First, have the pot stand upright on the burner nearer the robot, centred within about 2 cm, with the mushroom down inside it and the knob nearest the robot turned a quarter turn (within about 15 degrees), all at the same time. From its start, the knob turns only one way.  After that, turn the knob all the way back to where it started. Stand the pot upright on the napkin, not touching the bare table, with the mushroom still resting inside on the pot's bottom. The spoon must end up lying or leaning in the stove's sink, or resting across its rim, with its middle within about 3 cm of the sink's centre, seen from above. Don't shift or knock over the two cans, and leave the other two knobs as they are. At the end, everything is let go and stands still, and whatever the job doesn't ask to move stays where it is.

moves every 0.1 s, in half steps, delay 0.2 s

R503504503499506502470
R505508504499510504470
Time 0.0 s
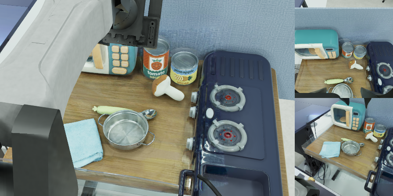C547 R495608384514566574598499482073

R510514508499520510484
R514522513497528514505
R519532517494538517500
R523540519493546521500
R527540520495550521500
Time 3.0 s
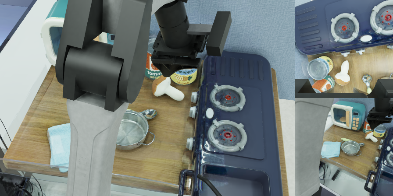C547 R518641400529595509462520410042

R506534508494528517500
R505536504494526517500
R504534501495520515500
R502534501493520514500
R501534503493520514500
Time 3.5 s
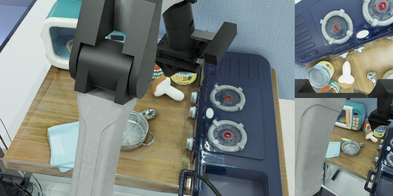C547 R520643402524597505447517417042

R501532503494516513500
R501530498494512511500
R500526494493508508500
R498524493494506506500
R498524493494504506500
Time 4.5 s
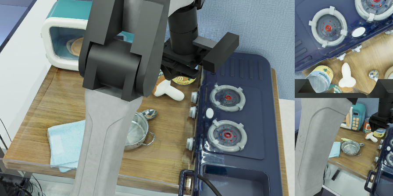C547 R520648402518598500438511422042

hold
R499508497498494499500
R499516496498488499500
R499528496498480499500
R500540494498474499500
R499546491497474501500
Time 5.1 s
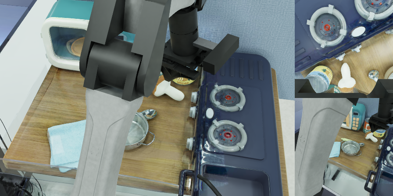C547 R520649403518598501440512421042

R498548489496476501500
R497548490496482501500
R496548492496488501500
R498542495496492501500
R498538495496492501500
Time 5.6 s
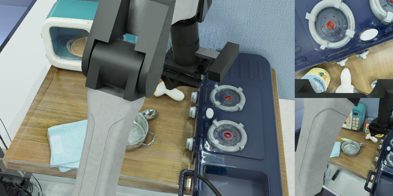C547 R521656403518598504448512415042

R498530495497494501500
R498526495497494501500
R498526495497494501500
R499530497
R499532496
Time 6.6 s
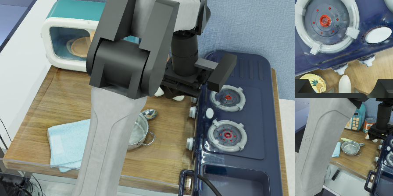C547 R520662403517599503449511415042

R499512496
R498510495
R498508495
R501504498
hold
hold
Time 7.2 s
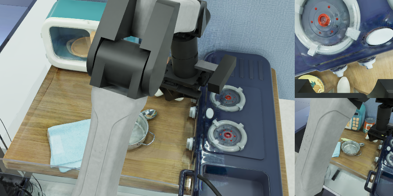C547 R520664402517599502451510414042

hold
hold
R499500502501502498467
R500500500501502498467
R500500500500502500481
hold
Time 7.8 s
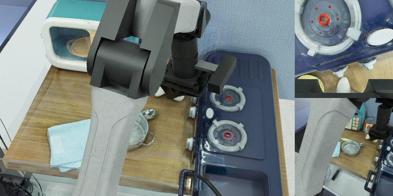C547 R520664403517599503451511413013

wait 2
R499480497500496500505
R499460497500490500500
R499432497501482498500
R502402505506476496500
R497398501512472496500
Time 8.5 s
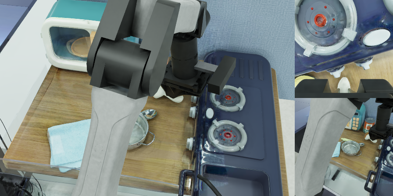C547 R519663400515599498453505412013

R489402490515470494500
R471418467514468496500
R455436446510468497500
R454456448507472498500
R453466452509472499500
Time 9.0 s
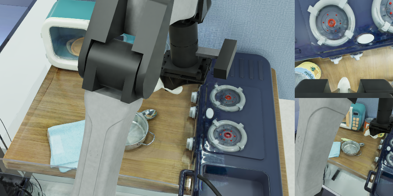C547 R516652394515599502467507406013

R445470450509470499500
R437468442509468499500
R451466464511474499500
R457468471511476498500
R461472472511478498500
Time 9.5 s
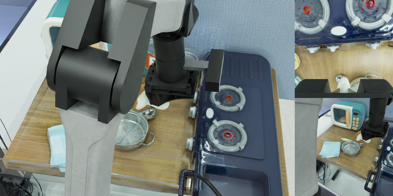C547 R507651381514599503480506402013

R459474467509478499500
R462472474509478499500
R473474486509482499500
R475476492509484499500
R477476492509486499500
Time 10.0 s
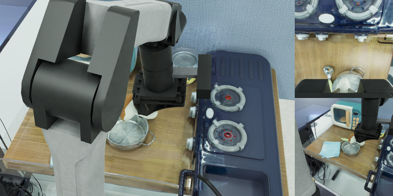C547 R502650375513599505489506401013

R478476490511488498500
R479476493511488498500
R479476493509488499500
R479478495509488499500
R479480493509488499500
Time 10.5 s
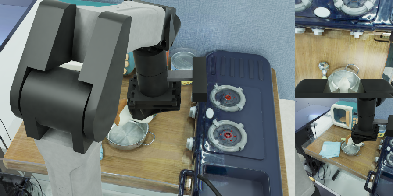C547 R500650372513599506493507401013

R484478497509490499500
R488478504509490499500
R489478507509492499500
R489478507509492499500
R489478507509492499500
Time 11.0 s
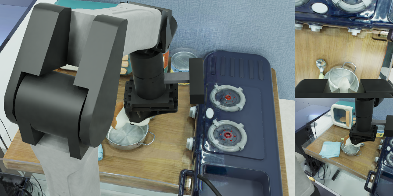C547 R498650370513599506495506400013

R489478507509492499500
R492482506509494499500
R497488503506496500500
R499496502
hold
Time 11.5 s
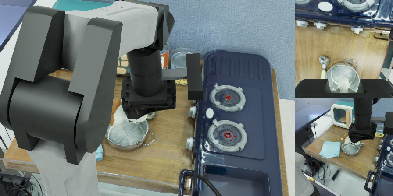C547 R497647371513599510498511401013

hold
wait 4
R499506502500506500500
R499510502500512500500
R499516504498520499500
R497520508498528499500
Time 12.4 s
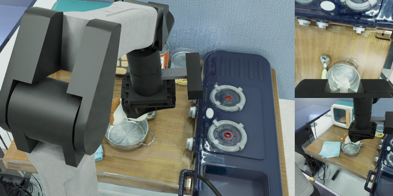C547 R497648371513599511498511401013

R497524509499530497500
R498528506498532499500
R501534503496528499500
R503538503494522498500
R504544501494516498500
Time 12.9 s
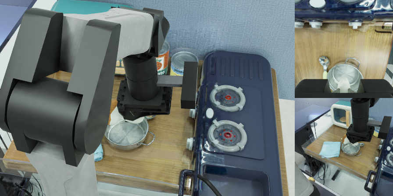C547 R495651372513599511484513402013

R503548499492510497500
R503548492491508497500
R504544493491506497500
R504534495492506497500
R504532495492506497500
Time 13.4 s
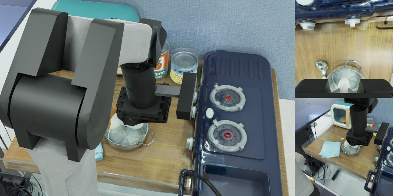C547 R495657373514598511480514403013

R504532495492504497500
R504536493492504499500
R504538493490504499500
R503532492490504499500
R504524493492504497500
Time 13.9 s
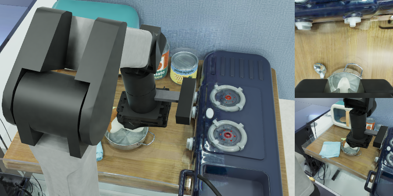C547 R495660373514598511479514403013

R504518493492504497500
R504516495492504497500
R504516495494504498500
R504516495494504498500
R504514495494504498500
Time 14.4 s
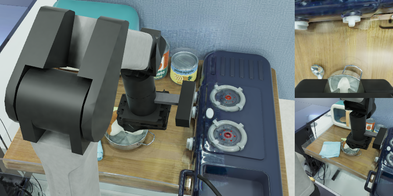C547 R495661373514598510479513403013

R503510497
R503504499
R500502500
hold
hold
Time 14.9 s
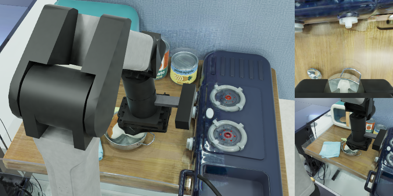C547 R496663372515599508478511403013

hold
hold
R500500500500500500524
R500500500500500500524
R500500500500500500514
hold
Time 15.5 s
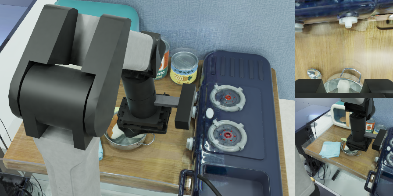C547 R496663372515599508478511403039

hold
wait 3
R501484504
R502468507
R502442511
R505420523507500498500
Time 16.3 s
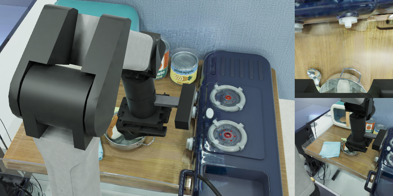C547 R495663371514599505478508403035

R507418530510500497500
R507420530510500497500
R509436530504506495500
R509450529497510490500
R510468533487516489500
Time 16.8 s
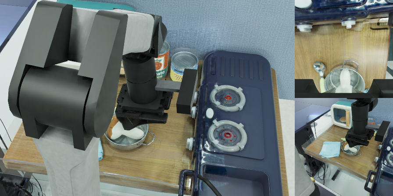C547 R496652373514599502477505403035

R512484538477520488500
R515490543475524487500
R517490544478524484500
R516488539486520487500
R514488534489516488500
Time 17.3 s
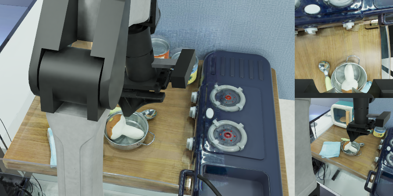C547 R496650378518597482468488406035

R514488528491516490500
R510490527491514490500
R507492522494510492500
R507492523499510491500
R507490522499510491500
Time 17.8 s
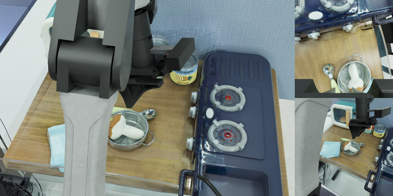C547 R497649383522593470459481411035

R506490519500508494500
R506492513502506494500
R504492508
R502490505
R502492505
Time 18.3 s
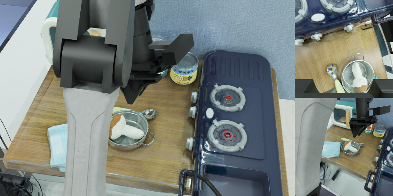C547 R498649385524592468455482413035

R502492505
R502492505
R501494504
hold
hold
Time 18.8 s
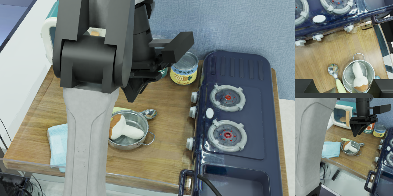C547 R498648385524592469454483413035

hold
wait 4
R499510497497496501487
R498520495495492502487
R497534490493486502500
R496544488491482501500
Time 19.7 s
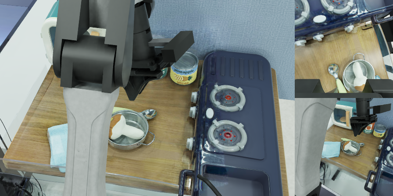C547 R498648385524592468454482413019

R497538484490484503500
R500538483492488504500
R501536485495492502500
R501536484496494501500
R501532484496496501500
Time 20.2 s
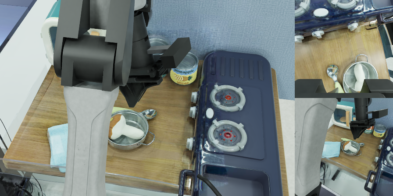C547 R498655385526591468460480411022

R501526484496496501500
R503524486495496502500
R503524486
R503528486
R503528484
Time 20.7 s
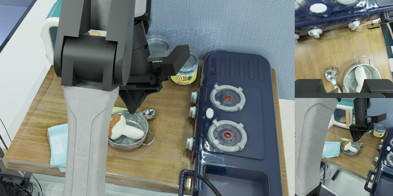C547 R498658384526591468460480411022

R503522486
R503516486
R504512489
R504512489
R504512489
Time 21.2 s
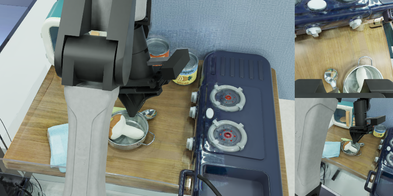C547 R498660384526591467461479411022

R504512489
R501508490
R502504494
hold
hold
hold
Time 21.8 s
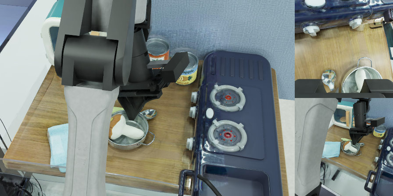C547 R497662382526591466463477410022

hold
R502500501503502499478
R502498501503500499478
R500496500500500500492
R500496500
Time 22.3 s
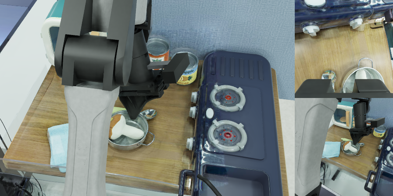C547 R498662382526591467463478410005

R501496503
R501496503
R501480504503496499496
R502464507502490501496
R504434512503480499496
R505406521504472499496
R511394525509466499496
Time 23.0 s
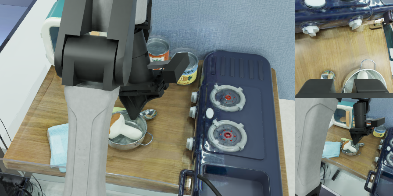C547 R498660381526590465466475410005

R515392524513462498496
R528406512511460498496
R543414504509460499496
R565434490505460498496
R582450482503460499496
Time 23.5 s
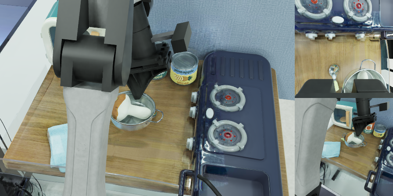C547 R502646385532591474485477404005

R570460482503466499496
R569468477501464498496
R568472475501462498496
R576474471501460498496
R581474467501460498496
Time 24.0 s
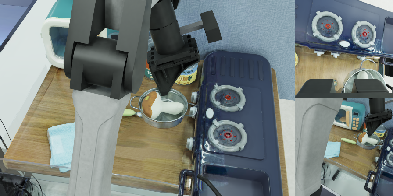C547 R517643383536591481503478402005

R582472465499460497496
R572472468498462499496
R565476472498462499496
R557480477501464498496
R544482481500468500496
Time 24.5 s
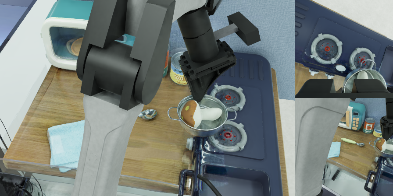C547 R535643377538592488521478405005

R530488485500474500496
R520494492502480501496
R510498495504484501496
R506494496504488501496
R501492498506490502496
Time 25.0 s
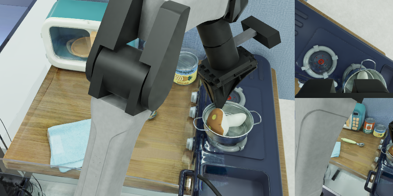C547 R543645375540591491534476409005

R497494501506494500496
R495496502506496500496
R495494502506496500496
R495494502506498500496
R494494504
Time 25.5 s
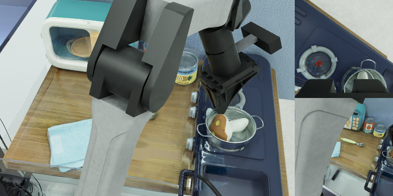C547 R544648374540591492537476410005

R495494502
R495494502
R494494504
R494494504
R494494504
R495494502
R494494504
R495494502
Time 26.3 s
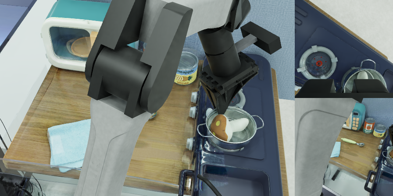C547 R544648374540591493537477410005

R497494503
R497494503
R497496501
R499496502
hold
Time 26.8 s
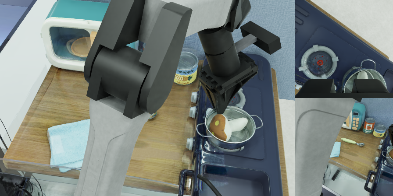C547 R543647374539592495538479410005

R503496499
R503496499
R503496499
hold
R503496499
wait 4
R503500499499500497534
R502500501498500499534
R500500500500500500528
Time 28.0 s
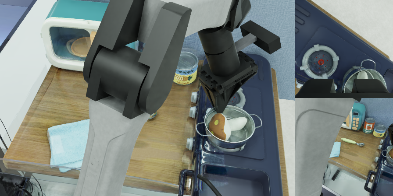C547 R543647374539592495537479410011

R499502502500500500506
hold
hold
hold
hold
